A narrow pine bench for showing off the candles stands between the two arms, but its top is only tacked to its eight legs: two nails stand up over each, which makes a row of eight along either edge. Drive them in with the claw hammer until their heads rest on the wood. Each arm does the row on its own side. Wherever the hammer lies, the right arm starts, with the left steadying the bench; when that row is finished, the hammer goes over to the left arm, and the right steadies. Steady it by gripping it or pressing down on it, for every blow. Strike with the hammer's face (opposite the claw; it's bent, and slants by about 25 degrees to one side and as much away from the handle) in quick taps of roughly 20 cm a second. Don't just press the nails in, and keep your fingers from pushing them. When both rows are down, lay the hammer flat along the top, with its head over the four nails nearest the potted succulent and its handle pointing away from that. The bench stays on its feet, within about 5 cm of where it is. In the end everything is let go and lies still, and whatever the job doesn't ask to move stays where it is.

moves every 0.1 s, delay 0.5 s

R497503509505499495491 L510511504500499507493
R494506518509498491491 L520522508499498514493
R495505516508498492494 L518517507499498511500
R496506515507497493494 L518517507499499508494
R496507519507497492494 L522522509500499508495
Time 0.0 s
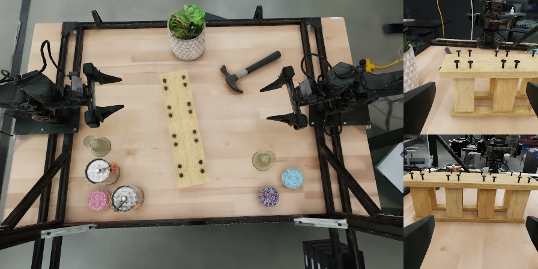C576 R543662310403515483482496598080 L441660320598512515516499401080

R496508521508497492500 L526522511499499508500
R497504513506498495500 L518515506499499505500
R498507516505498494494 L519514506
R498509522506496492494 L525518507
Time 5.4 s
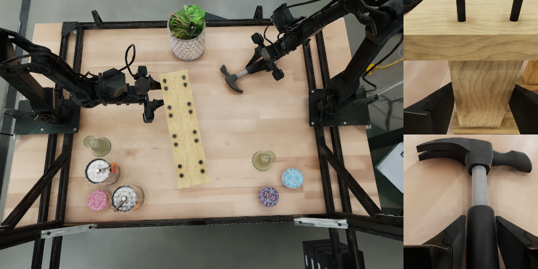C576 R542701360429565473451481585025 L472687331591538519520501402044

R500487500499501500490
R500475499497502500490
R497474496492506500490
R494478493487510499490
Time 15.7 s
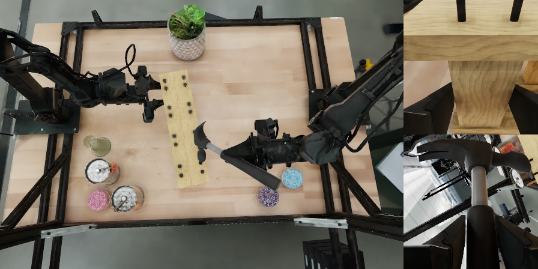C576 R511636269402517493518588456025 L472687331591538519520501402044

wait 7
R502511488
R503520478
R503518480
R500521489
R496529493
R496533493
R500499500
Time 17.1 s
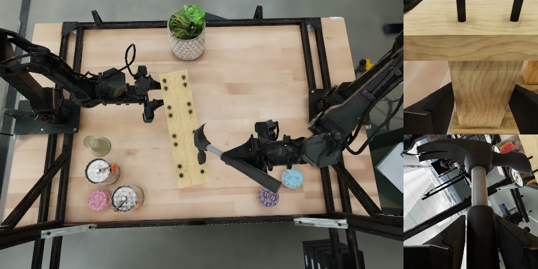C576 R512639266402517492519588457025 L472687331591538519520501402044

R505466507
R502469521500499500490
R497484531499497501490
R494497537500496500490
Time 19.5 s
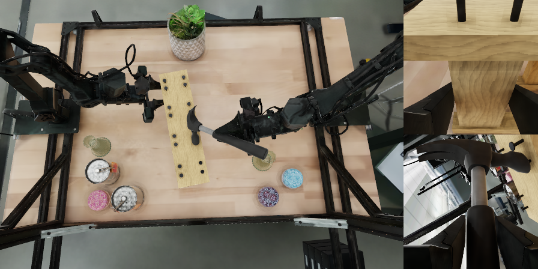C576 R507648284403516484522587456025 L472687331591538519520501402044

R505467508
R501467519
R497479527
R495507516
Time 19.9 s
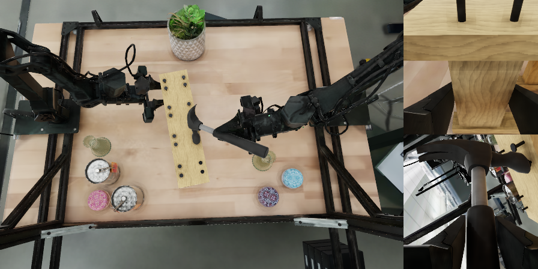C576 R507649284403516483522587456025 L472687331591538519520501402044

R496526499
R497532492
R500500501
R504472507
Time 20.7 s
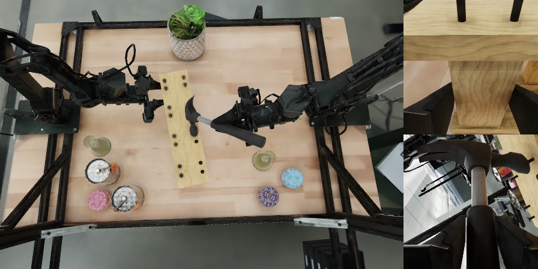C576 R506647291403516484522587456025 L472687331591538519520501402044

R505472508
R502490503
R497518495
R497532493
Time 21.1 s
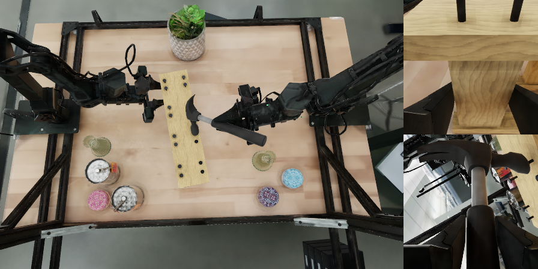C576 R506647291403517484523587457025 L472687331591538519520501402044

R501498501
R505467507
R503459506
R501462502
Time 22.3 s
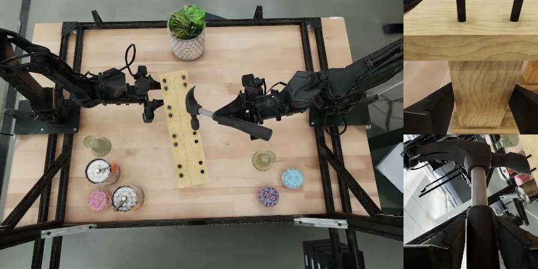C576 R507637292403518484523587457025 L472687331591538519520501402044

R493506530501507500490
R495506526501506500490
R496504518501504500490
R497504513
R496516503
R495530496
R496533492
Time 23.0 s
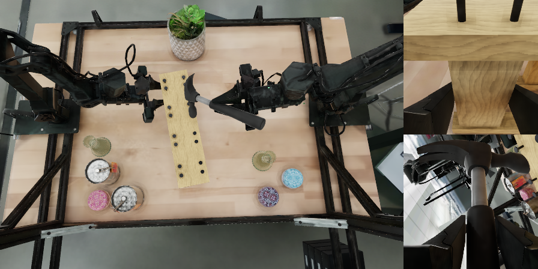C576 R505638302402518491520587456025 L472687331591538519520501402044

R501501500
R505472507
R502490503
R497518496
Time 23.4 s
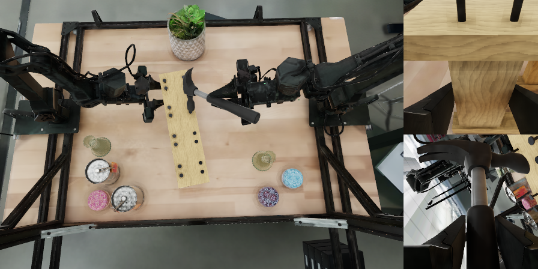C576 R503643306402518494519588456025 L472687331591538519520501402044

R496532493
R500501500
R505473507
R502489503
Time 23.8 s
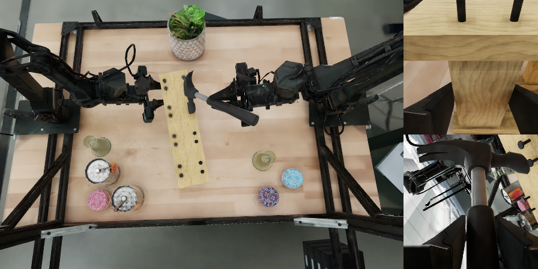C576 R503643306402519494520588456025 L472687331591538519520501402044

R498518496
R496533493
R501500501
R506467507
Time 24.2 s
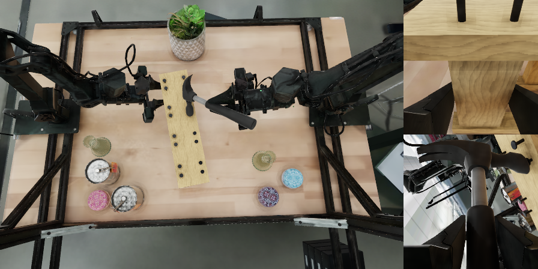C576 R503646305402518494519588456025 L472687331591538519520501402044

R502467519
R497478527
R495506516
R495527500
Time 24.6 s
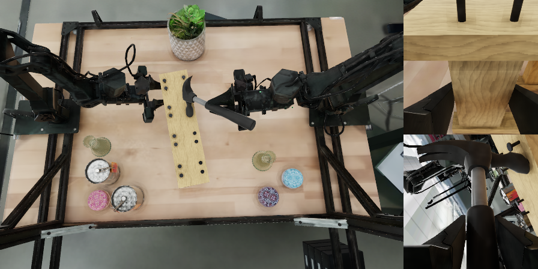C576 R503649304402516494518588456025 L472687331591538519520501402044

R496534493
R500500501
R505471507
R502488503
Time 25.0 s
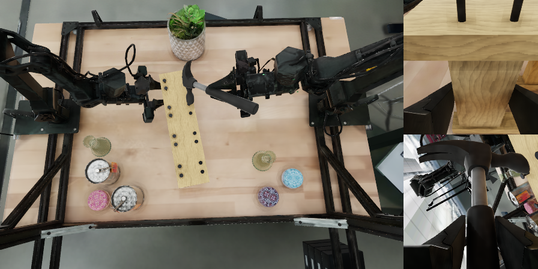C576 R503641312402518494519587455025 L472687331591538519520501402044

R498519496
R496534493
R501501501
R505472507
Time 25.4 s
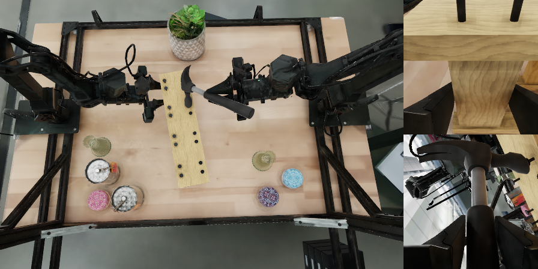C576 R502645312402518494519588456025 L472687331591538519520501402044

R502489503
R497518496
R496533493
R501499500
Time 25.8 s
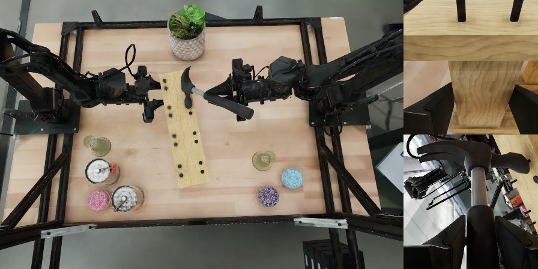C576 R502648311402517494518588456025 L472687331591538519520501402044

R505467507
R501468520500503499490
R496483530499507500490
R494494531499507500490
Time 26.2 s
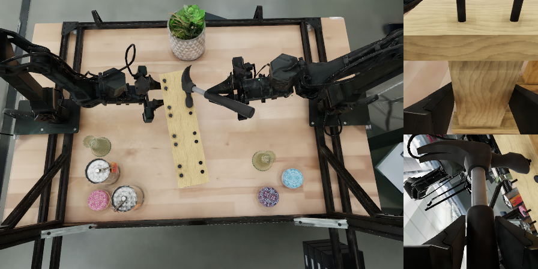C576 R502648311402517493518588456025 L472687331591538519520501402044

R494496527500506500490
R496497519500504501490
R497498513
R496513504
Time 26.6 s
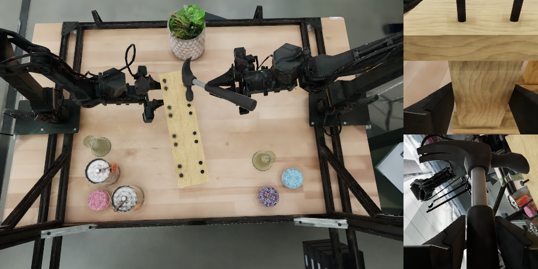C576 R502641316402519496519587455025 L472687331591538519520501402044

R494528496
R495533494
R500500501
R506473506
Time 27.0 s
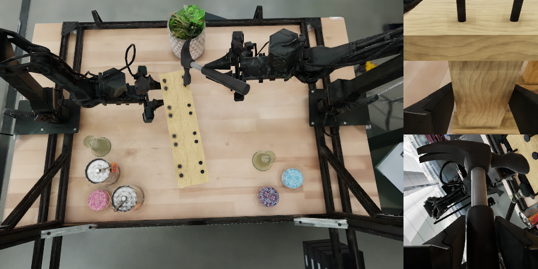C576 R500640326402519504515587453025 L472687331591538519520501402044

R503490502
R497519496
R495533493
R500502501
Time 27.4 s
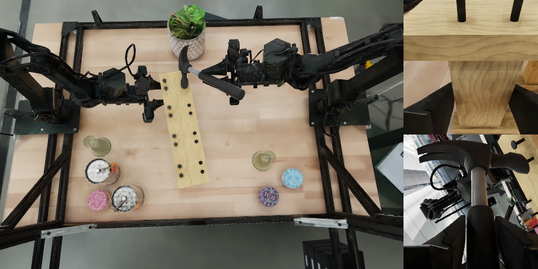C576 R498647325401516504513587453025 L472687331591538519520501402044

R506472507
R503490503
R497518496
R495533493
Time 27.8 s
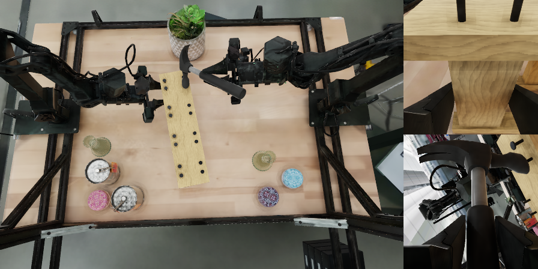C576 R498647325402517503513587453025 L472687331591538519520501402044

R500499501
R506467507
R503467518
R498478527
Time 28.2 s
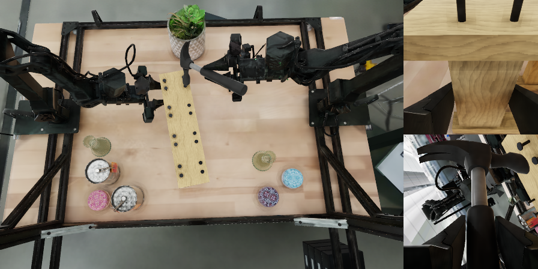C576 R499646326402518503514587453025 L472687331591538519520501402044

R495506517
R494527501
R495534492
R501500500
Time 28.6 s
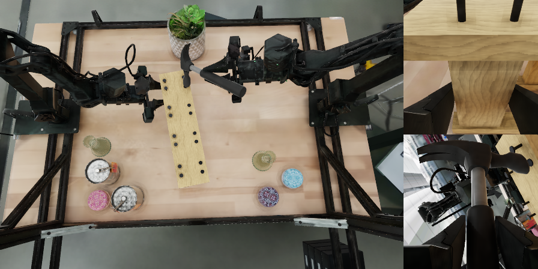C576 R499642328402519504515587452025 L472687331591538519520501402044

R506473507
R502489503
R497518496
R495532493
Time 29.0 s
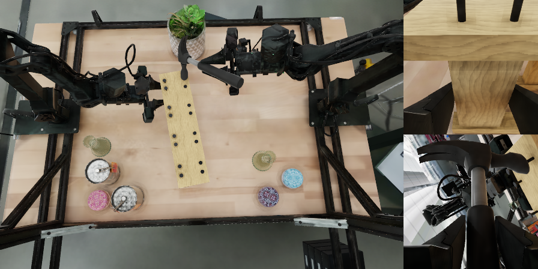C576 R497646332402517503514587453025 L472687331591538519520501402044

R501502501
R506473507
R502489503
R496518496
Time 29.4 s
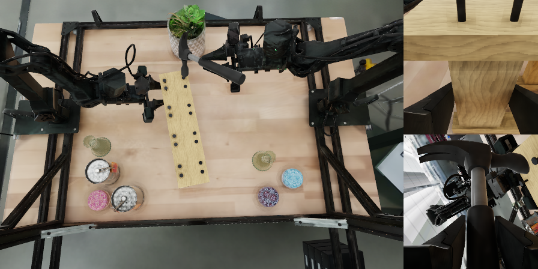C576 R498645333402518504514587453025 L472687331591538519520501402044

R495533493
R501499500
R507467506
R505459505
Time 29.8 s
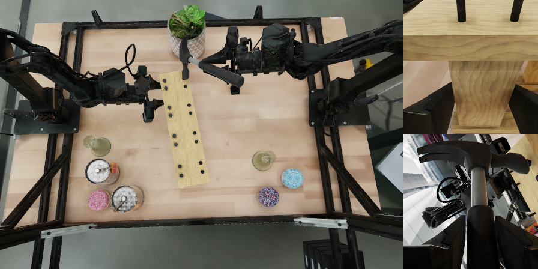C576 R498645333402519504515587452025 L472687331591538519520501402044

R501464502
R500481499
R500495500
hold
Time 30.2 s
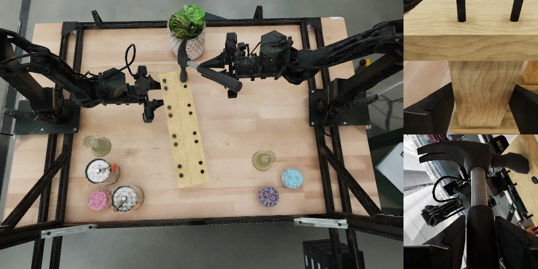C576 R498648332402518504514587453025 L472687331591538519520501402044

hold
hold
hold
hold
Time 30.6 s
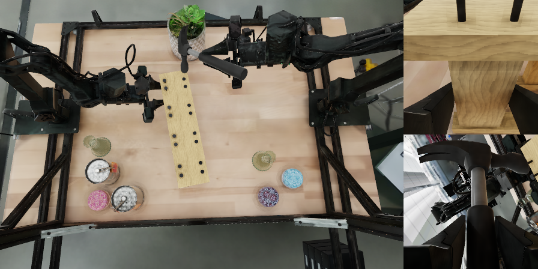C576 R498637333402518504514587452025 L472687331591538519520501402044

hold
R503503485501498500490
R505507471501496499490
R506508466501496499490
R506508467501496500490
R506508466501495500490
R505507473501496500490
R504505481501497500490
R500517488
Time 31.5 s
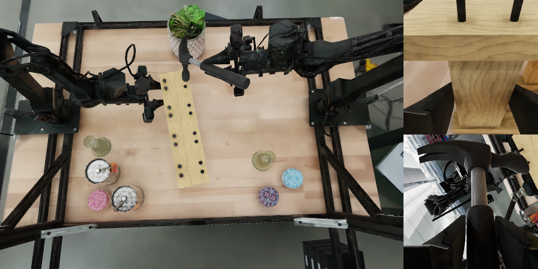C576 R500638326402519500517587454025 L472687331591538519520501402044

R496529492
R496533494
R501498501
R505465507
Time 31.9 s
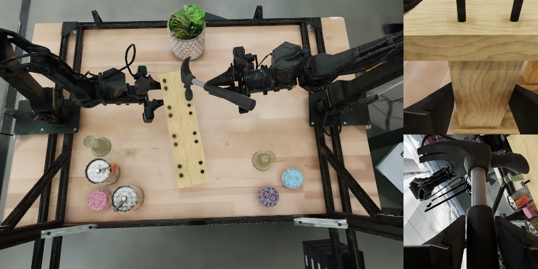C576 R502641314402519494520588457025 L472687331591538519520501402044

R506470494
R506489477
R502514477
R497529489
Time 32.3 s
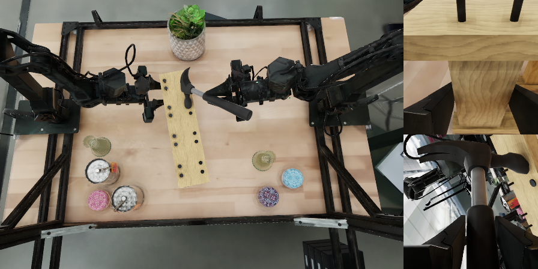C576 R501649311402518494519589457025 L472687331591538519520501402044

R495534495
R501497500
R506465507
R504459507
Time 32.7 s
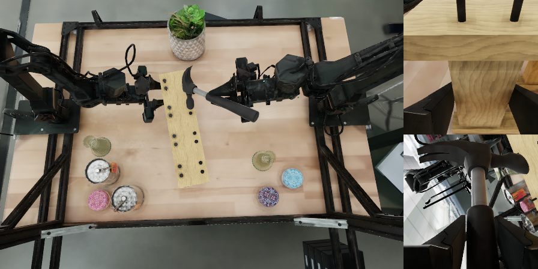C576 R503642306402519493520589458025 L472687331591538519520501402044

R501466502
R500482500
R501494500
hold
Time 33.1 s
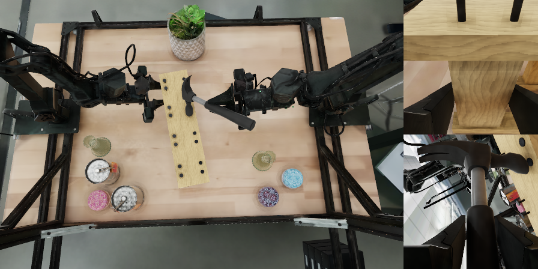C576 R503646305402519494520589458025 L472687331591538519520501402044

hold
hold
hold
R503502485
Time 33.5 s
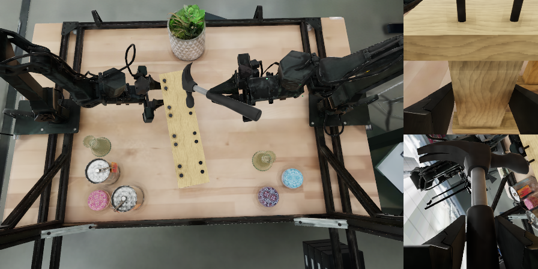C576 R503636306402519494520588458025 L472687331591538519520501402044

R505504471
R506504467
R507506468
R507505467
R506505473
R505504473499500501490
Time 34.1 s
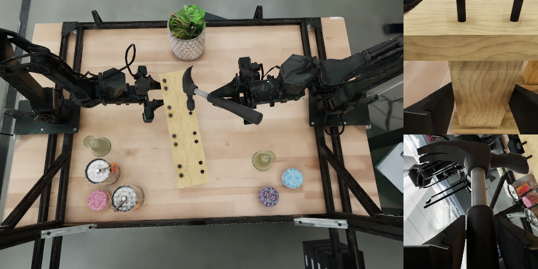C576 R504636302402519493520589458025 L472687331591538519520501402044

R506504469
R504503479
R503503482
R504503479
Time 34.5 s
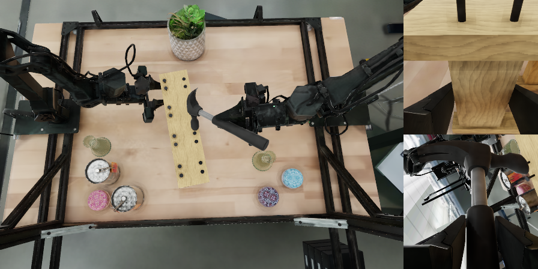C576 R507638289402519494520589459025 L472687331591538519520501402044

R505504474
R504503478
R503503485499500500490
R502501490
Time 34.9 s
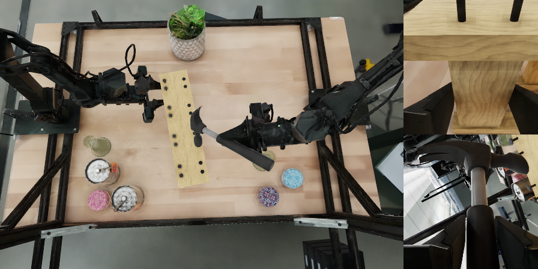C576 R509640279402517493519589459025 L472687331591538519520501402044

R499515492
R496529492
R496534494
R500498501
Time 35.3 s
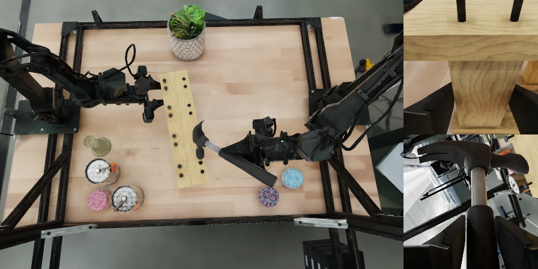C576 R511641270402517493518589459025 L472687331591538519520501402044

R505465508
R504459506
R502467503
R500483500
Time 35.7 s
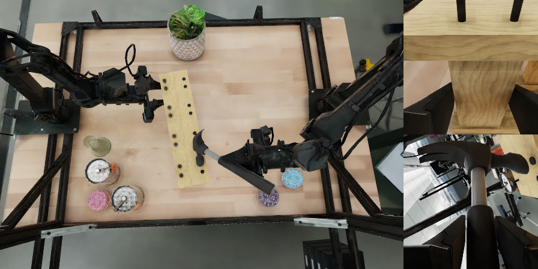C576 R511650266402517493518589458025 L472687331591538519520501402044

R500494500
hold
hold
hold
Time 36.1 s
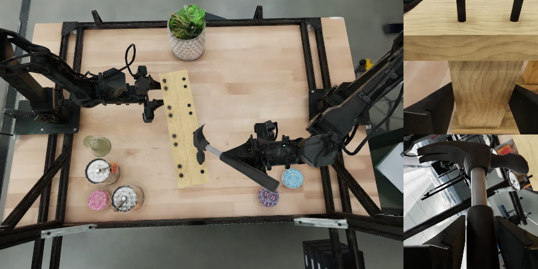C576 R511639268402517493518589458025 L472687331591538519520501402044

R494500512505506501490 L499500500500500500521
R488499525509512502490 L498500500500500500521
R485498531510515502490 L484495497500500500516
R485497530509514502490 L471490495
R489498523507510502490 L472492495
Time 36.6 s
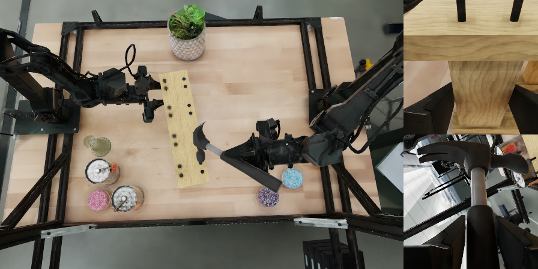C576 R512636268402517493518589458025 L472687331591538519520501402044

R488497525507511502490 L480490496495497496500
R485497531509513502490 L484485494491495492500
R489498524507510501490 L489488496492495493500
R488498524507510501490 L494487496492495493500
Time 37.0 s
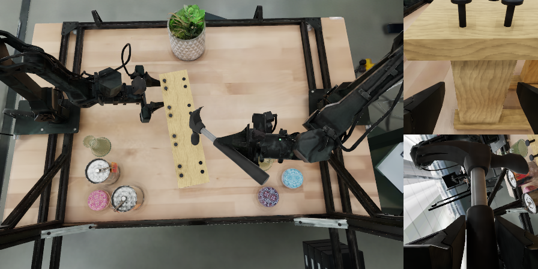C576 R507635277401514510510593466025 L468685330591537518519501402063

R486496527508512502490 L497481495490494490500
R488497523506509502490 L498485495492495492500
R489497524507510502490 L499485496491495492495
R486497528508512502490 L500481495490494490495
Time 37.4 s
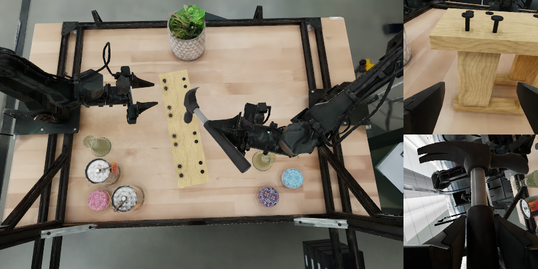C576 R501634288404509526503597476025 L460680328593532520523493403063

R489498522507510502490 L500485497492495492500
R489497523507511502490 L501485497492495492500
R486496527508513503490 L503480494489494490500
R490498521506509501490 L503485496492495493500
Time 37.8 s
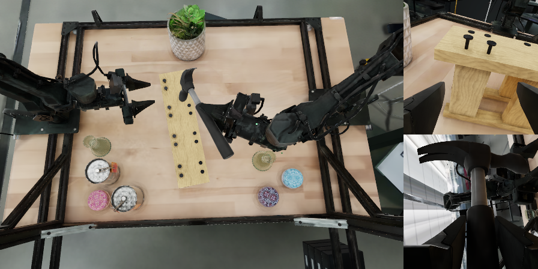C576 R496633297408503540497599485025 L459674326594523524528480406062

R491497520507510501490 L504485497492495493500
R488496523508512503490 L505481495490494490500
R491498518507509502490 L506476494487492487495
R498498507502503501490 L507476495487492487495
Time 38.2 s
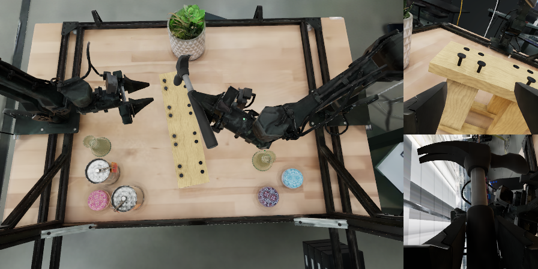C576 R491632307415495553492600496025 L460667324595515528532466411059

R499500498 L508478495487492488495
L508478495487492488500
L509478495487492488500
L510479495487492488500
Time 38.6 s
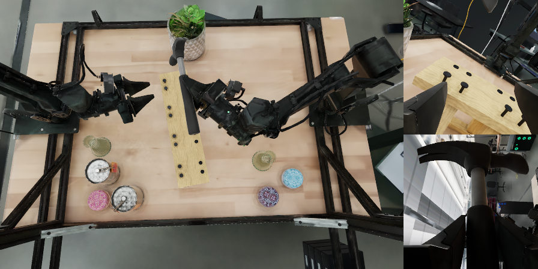C576 R486631316425487564490599508025 L462659322594506535533451419058

L511480496487492488500
L511481496487492488500
L511482497487492488500
L511482497486492488500
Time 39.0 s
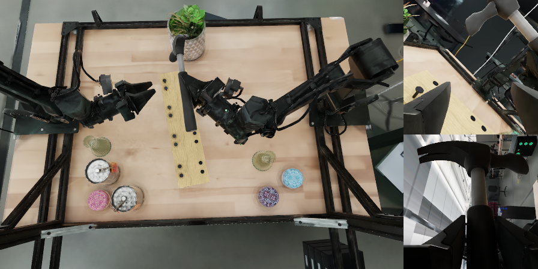C576 R486631317425486565489599509025 L465650320589496545531433433053

L512483498486492488495
L512484497488492488495
L507491499492495493500
L506493500493496494500
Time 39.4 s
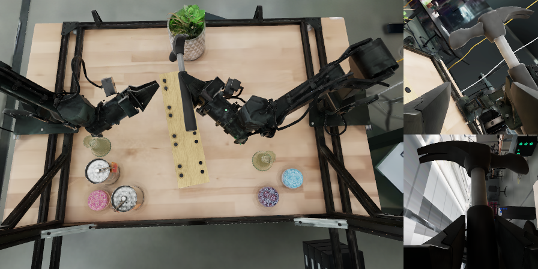C576 R486631317425486565489599509025 L470642318582490557525418449053

L508494500493496494500
L508492499493496493500
L505495500494496495500
L504497501495497496500
